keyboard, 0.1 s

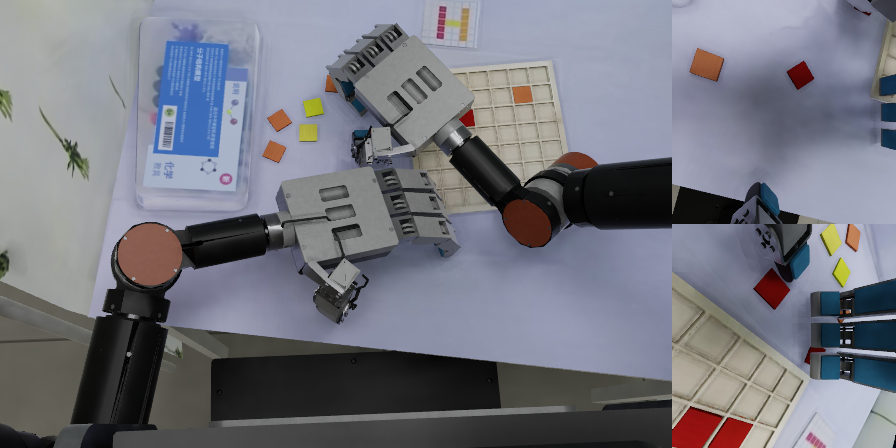R 36 898 419, -7 99 13, 13 14 -98, 18, tips -105 -70 133, -90 -98 127, -65 -114 123, -40 -130 119. L 31 873 186, -15 98 -13, 66 20 73, 141, tips -105 37 147, -155 201 129, -125 219 128, -94 233 127. Camera 907, 0 96 28, 100 0 0

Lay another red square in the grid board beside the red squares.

R> d6 w1 z3
